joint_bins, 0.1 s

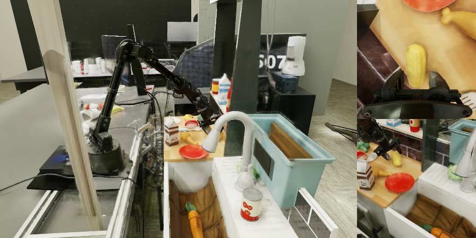R joints 34 24 14 -35 35 6, 360 182 175, 48 -7 -87, -70 57 -43, 41. Camera 189 -618 543, 4 93 -37, 100 -5 -2

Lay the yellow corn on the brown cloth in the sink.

128 130 127 127 127 128 209
